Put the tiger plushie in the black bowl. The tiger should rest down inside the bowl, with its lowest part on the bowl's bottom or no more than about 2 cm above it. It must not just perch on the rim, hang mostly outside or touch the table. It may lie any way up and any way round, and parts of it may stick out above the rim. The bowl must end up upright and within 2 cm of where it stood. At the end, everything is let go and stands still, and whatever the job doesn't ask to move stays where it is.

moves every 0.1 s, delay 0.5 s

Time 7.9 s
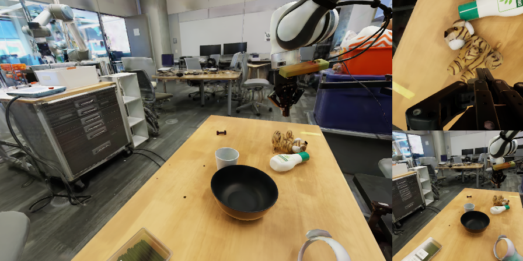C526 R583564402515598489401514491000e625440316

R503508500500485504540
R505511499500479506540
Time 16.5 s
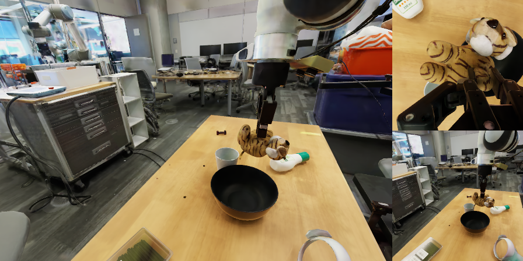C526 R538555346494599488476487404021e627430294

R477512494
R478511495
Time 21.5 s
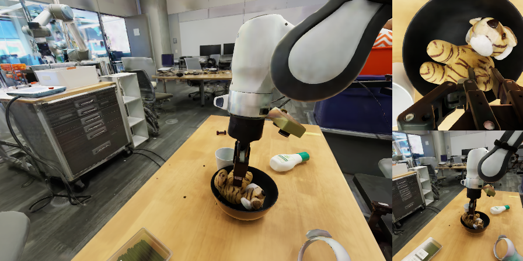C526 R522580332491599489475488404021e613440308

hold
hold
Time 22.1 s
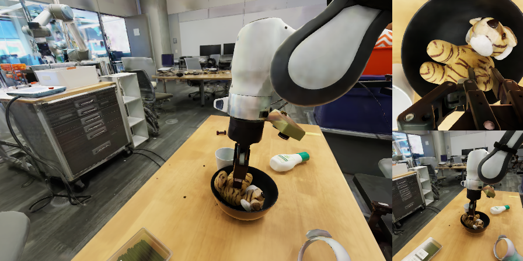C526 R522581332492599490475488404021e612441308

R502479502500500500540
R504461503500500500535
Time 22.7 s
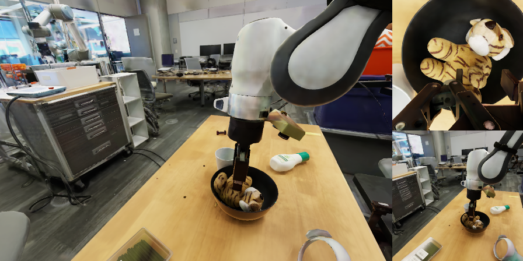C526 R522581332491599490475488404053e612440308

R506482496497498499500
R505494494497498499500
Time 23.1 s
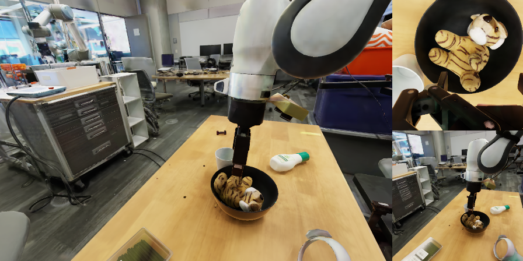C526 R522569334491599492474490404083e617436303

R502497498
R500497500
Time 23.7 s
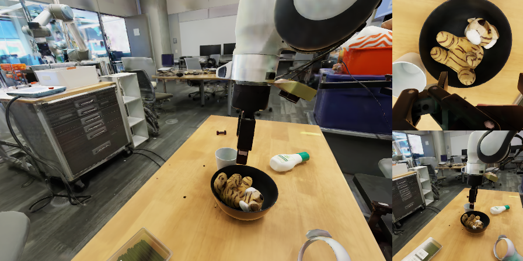C526 R524563333492599490475488404083e620434299

hold
hold
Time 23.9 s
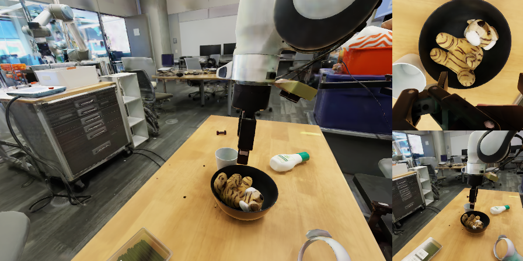C526 R524563333492599489475488404083e620433299

hold
hold
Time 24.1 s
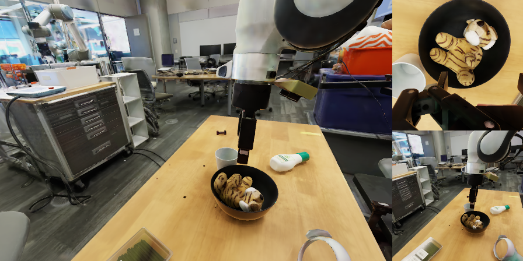C526 R524562333492599490475488404083e621433299

hold
hold
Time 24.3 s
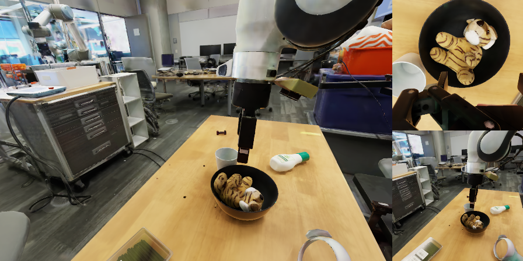C526 R524562333492599490475488404083e621433299

hold
hold
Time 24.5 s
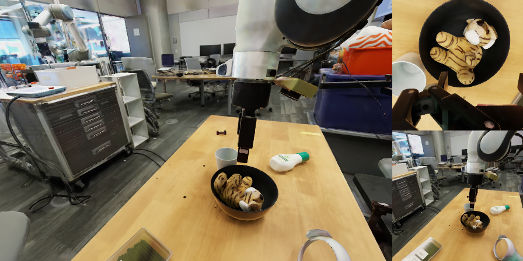C526 R524562333492599490475488404083e621433299

hold
hold
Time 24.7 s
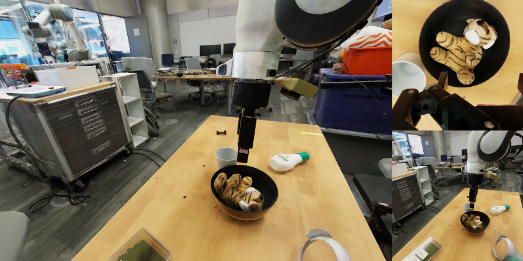C526 R524562333492599490475488404083e621433299

hold
hold
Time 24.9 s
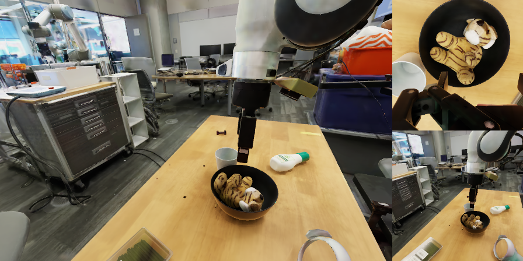C526 R524562333492599490475488404083e621433299

hold
hold
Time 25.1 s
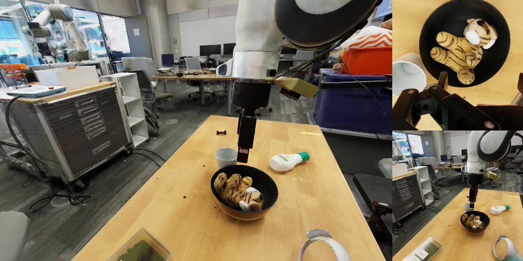C526 R524562333492599490475488404083e621433299

done
